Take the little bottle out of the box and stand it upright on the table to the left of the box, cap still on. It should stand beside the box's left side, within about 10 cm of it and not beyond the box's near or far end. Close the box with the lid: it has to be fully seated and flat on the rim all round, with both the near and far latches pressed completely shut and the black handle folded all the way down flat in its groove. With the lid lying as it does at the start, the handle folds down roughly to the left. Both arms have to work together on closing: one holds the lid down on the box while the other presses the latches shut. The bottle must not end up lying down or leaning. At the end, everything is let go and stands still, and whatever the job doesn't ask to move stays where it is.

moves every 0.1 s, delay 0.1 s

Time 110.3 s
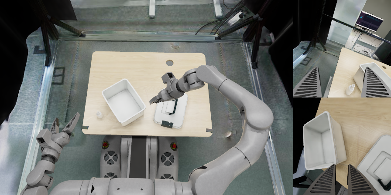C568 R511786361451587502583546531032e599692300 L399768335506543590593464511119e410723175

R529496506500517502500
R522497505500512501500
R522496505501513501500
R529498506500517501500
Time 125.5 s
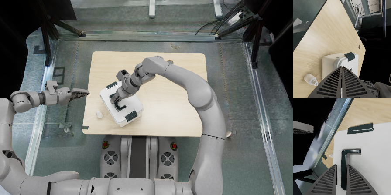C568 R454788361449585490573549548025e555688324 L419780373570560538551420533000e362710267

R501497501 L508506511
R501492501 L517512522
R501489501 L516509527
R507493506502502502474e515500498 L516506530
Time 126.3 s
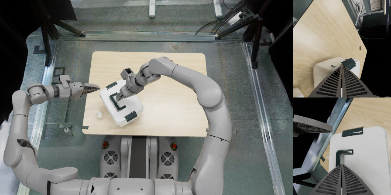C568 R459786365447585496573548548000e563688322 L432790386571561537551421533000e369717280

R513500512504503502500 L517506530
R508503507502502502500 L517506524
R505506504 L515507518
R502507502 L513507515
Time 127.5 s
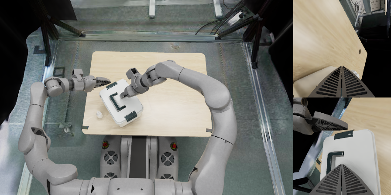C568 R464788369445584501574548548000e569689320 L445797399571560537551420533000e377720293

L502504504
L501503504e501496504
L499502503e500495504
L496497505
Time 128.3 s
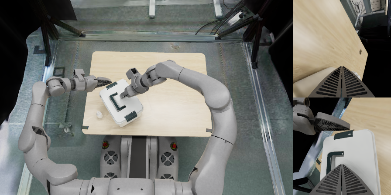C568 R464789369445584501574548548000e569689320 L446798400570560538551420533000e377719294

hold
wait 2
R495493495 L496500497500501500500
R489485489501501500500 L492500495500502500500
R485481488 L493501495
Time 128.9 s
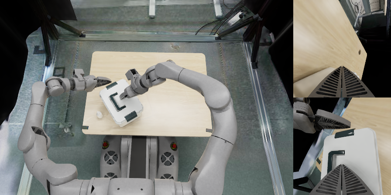C568 R463788367446584501574547548000e569689320 L445797399571560538550420533000e377719294

R483482490501501500500 L497500498
R486492493 L499501498
R487500494 L499501498
R490506495 L499501498e499493503
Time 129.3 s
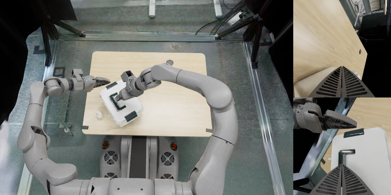C568 R457784363446584502575546548000e568686320 L444797399571560537551420532000e377718294

R491508494 L499501498e499492503
R493510496 L497496504
R494511497e498513500 L500499502
R498509498e500512500 L501501500
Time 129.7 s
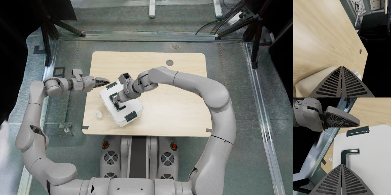C568 R454788361446584502574547548000e567688321 L444798399571560537551420532000e377717295

R501508499
R502504501 L499502499
hold
R501493502
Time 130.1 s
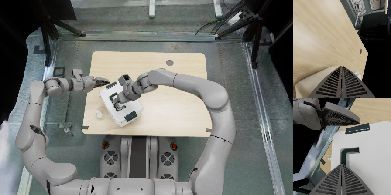C568 R454790361446584502574547548000e567691321 L444798398571560537551420532000e377716295

R501487503
R506489508
R509493511
R511496511 Le499494503
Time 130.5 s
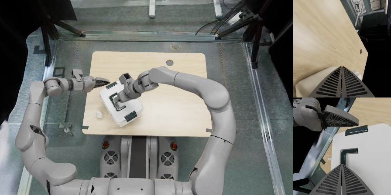C568 R455788362446584502574547548000e568690321 L444798398571560537551420532000e376716295

R509497509 Le499493503
R507498507 L498497503
R506500505 L500499500
R506501505 L501501498
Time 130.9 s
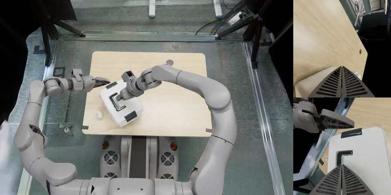C568 R458787365446584502574547548000e568690320 L444797399571560537551420532000e376715295

R505501505 L500501499
R505502504 L500503499
R505503503
R505503502
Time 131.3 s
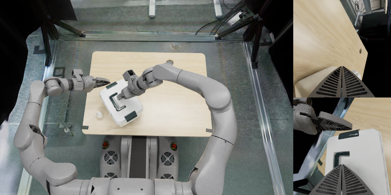C568 R460788367446584503574547548000e569690320 L444798398571560537551420532000e376715295

R504502502
R503501501
hold
hold
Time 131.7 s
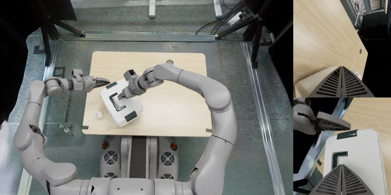C568 R461788367446584503574547548000e569690320 L444798398571560537551420532000e376715295

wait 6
R500501500
hold
hold
hold
hold
R501501500
R501502500
R501503500
R501503500
R502503500
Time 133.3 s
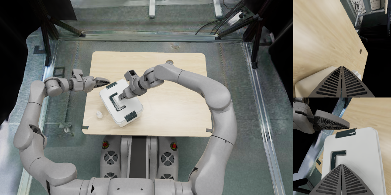C568 R462790367446584502574547548000e569691320 L444798398571560537551420532000e376715295

R502502500
R501502500
R501503500
R501504500
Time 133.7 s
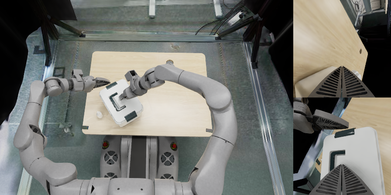C568 R462790367446584502574547548000e570691320 L444798398571560537551420532000e376715295

R502504500
R503504500
R503504499
R503504499
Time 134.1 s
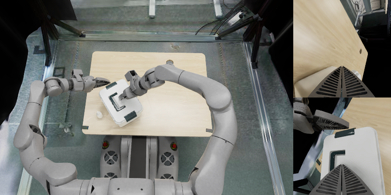C568 R462790367445583502574547548000e570691320 L444798398571560537551420532000e376715295

R503504500e498497501
R503504500e497497501
R503503500 L501500497
R503502499 L503500495
R502502499 L504500492
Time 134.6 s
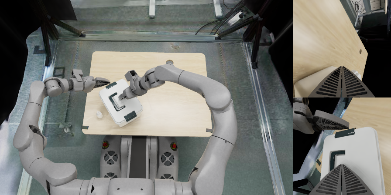C568 R461790367445583502574548548000e569691320 L444798398571560537551420532000e376715295

R502502500 L504500492
R503502500 L503501493
R503502500 L505501492
R503502500 L506499493
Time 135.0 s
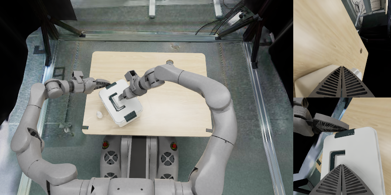C568 R461790367445583502574548548000e569690320 L445798396570561537551421532000e374715292

R503502500 L505499494
R503502500 L503500494
R503502500 L504500494
R503502500 L504500494
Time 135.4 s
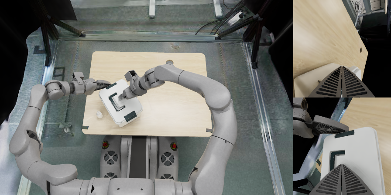C568 R461790367445583502574548548000e569690320 L446798395570560538551420532000e373715290

R503502500 L504500495
R503502500 L504500495
R503502501 L504500496
R503502501 L504500496
R503502501 L504500496
R503502501 L504500496
R503503501 L504500496
R503503501 L491491496
R503502501 L479482495
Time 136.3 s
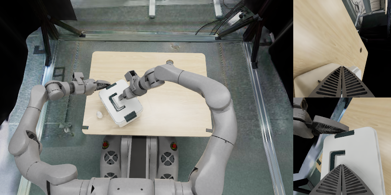C568 R461790367445583502574548548000e569690320 L445798394570560538551420532000e372714289

R503502501 L477471484500500500500
R503502501 L481463473
R503503501 L496481465501499501500
R503503501 L509499465501498501500
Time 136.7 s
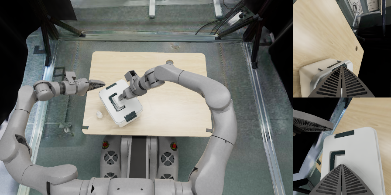C568 R461790367445583502574548548000e569690320 L439785388571559539549419532000e367708282

R503503501 L518506462500499500500
R503503501 L510506475e495497478
R504503501 L511505477500499500500e496496479
R504503501 L520510467500499499500
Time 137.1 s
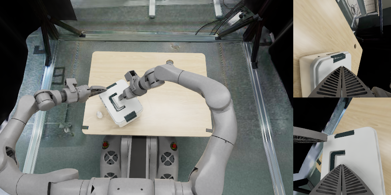C568 R461790367445583502574548548000e569690320 L443783379570557542549418530000e362701271

R503503501 L524512459499499500500
R503503501 L513508474
R503503501 L515516468497500500500
R504503501 L519507468500499499500e497508472
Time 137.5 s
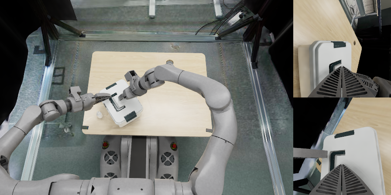C568 R461790367445583502574548548000e569690320 L450783370570556545547417529000e361696263

R504503501 L524515457499498499500e495527458
R503503501 L516523460496499499500e496531465
R503503501 L516517464497499498500
R504503501 L520503470501499499500
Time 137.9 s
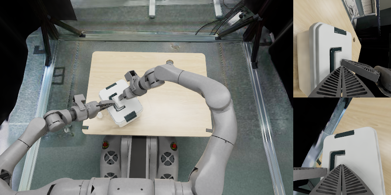C568 R461790367445583502574548548000e569690320 L456784359569555547546416529000e360703251

R504503501 L524503465501498499500e504531459
R503503501 L515504477e504524472
R503503501 L515499480500498498500
R504503501 L517500476502498499500
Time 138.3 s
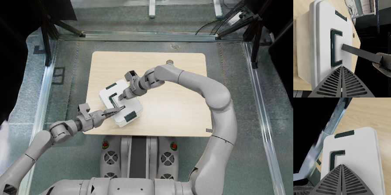C568 R461790367445583502574548548000e569690320 L463785349569553549545415529000e360712239

R504503501 L522501468
R503503501 L513500479
R503503501 L515503482501498499500
R504503501 L521506479502498500500
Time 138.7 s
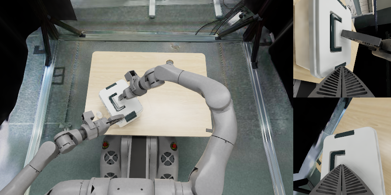C568 R461790367445583502574548548000e569690320 L469786340569552551544415528000e362716231

R504503501 L524504476501498499500
R503503501 L520509490
R503503501 L519514499
R504503501 L514511507
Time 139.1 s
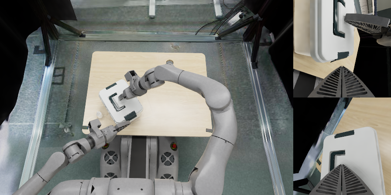C568 R461790367445583502574548548000e569690320 L478790332568551553542414529000e364720227

R504503501 L506505508e504513504
R503503501 L504504507e505512502
R503503501 L507507504
R504503501 L506508504
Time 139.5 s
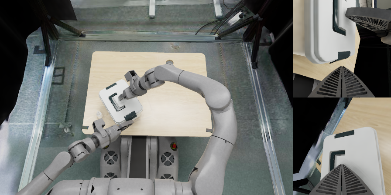C568 R461790367445583502574548548000e569690320 L482794334568551553542414528000e366726230

R504503501 L503506506
R503503501 L502504505
R503503501 L502504504
R504503501 L502505503
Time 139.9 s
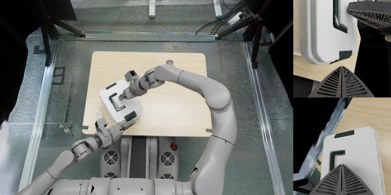C568 R461790367445583502574548548000e569690320 L484796335568550553542414528000e367729232

R504503501 L502504503
R503503501 L502504504
R503503501 L500503503
R504503501 L499501502
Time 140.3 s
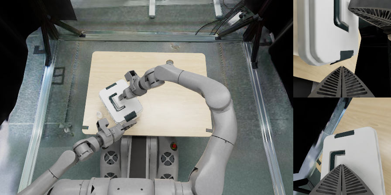C568 R461790367445583502574548548000e569690320 L485797336568550553542414528000e368731233

R504503501
R503503501
R503503501
R504503501
R504503501
R503503501
R503503501
R506503503
R509503504
R509503504
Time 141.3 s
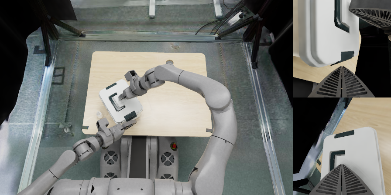C568 R462790367445583502574548548000e569690320 L485798336568551553543414528000e368731233

R509504504
R510504504
R511504504
R508504502
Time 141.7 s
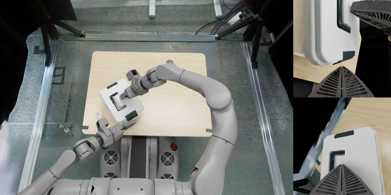C568 R463790368444583502574548548000e570691320 L485798336568551553543414528000e368731233

R505504501
R504504500
R505505500
R505505501
R505504501
R505504501
R505504501
R505504500
R505504500
R504504501
R504504501
R504503501
R504503500
R504502500 L498500503
R503501501 L496500507
R503501500 L495501508
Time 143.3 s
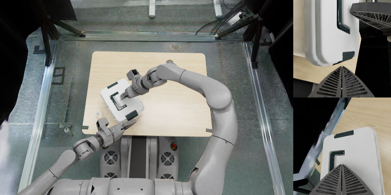C568 R464790368444583502574548548000e570691320 L485797337567551554542414528000e368731233

R503502500 L496501506
R503502500 L497501504
R503502500 L496501505
R503502500 L496501505
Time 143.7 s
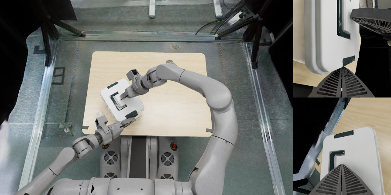C568 R464790368445583502574548548000e570690320 L483798340567551554543414528000e367731235

R503502500 L497500505
R503502500 L497500505
R503502500 L497500504
R503502499 L497500502
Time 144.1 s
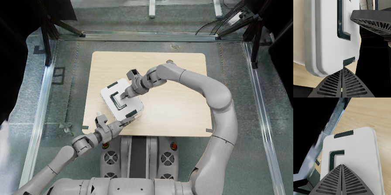C568 R464790369445583503574548548000e570690320 L483798341568551553543414528000e367731236

R503502499 L498500502
R504502499 L498500502
R504503499 L498500502
R504503499 L498500502
R504503499 L498500502
R504504498
R504504498
R504504498 L493492489501500500514
R504504498 L488484478501500500511
R504504498 L495492477499501499509
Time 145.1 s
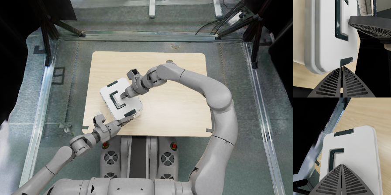C568 R464790369445583503574548548000e570690320 L480794341567550555543414526006e366728233

R503497498 L492493476497501499525
R503490498 L483484478499501499525
R503485498 L484485473498501499514
R510480507500500500530 L485488470497501499527
